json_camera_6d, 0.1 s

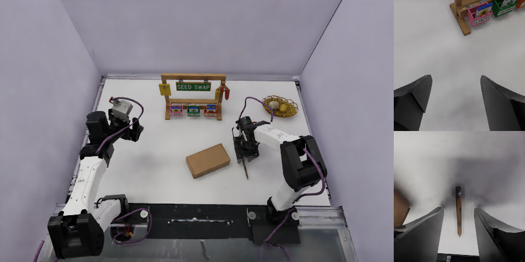R 218 130 1025, -2 41 91, 99 -9 6, 41. L -259 -27 904, 38 -50 78, 91 37 -20, 71. Camera 974, 1 -50 -87
{"right": {"position": [0.218, 0.130, 1.025], "rotation": [-0.107, -0.906, 0.409, 0.994, -0.091, 0.060], "gripper": 0.041}, "left": {"position": [-0.259, -0.027, 0.904], "rotation": [0.185, -0.785, -0.591, 0.908, 0.367, -0.203], "gripper": 0.071}}

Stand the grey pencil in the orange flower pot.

{"right": {"position": [0.218, 0.135, 1.027], "rotation": [-0.117, -0.904, 0.412, 0.993, -0.096, 0.071], "gripper": 0.041}, "left": {"position": [-0.259, -0.027, 0.905], "rotation": [0.184, -0.786, -0.591, 0.908, 0.366, -0.204], "gripper": 0.072}}
